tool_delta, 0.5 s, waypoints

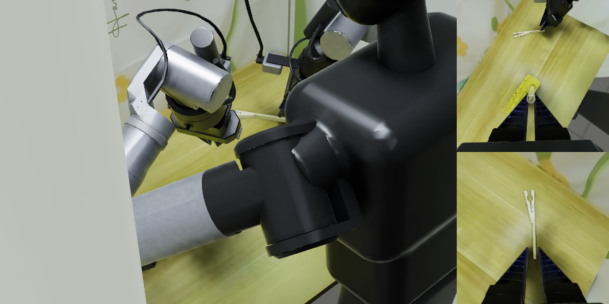R 119 1159 1255, -47 87 16, 21 -6 98, 23. L -26 979 975, 15 88 44, 95 0 -32, 14. Camera 1198, 0 72 70, 100 0 0

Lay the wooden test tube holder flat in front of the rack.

R501501515501501500499 L504501503500500500486
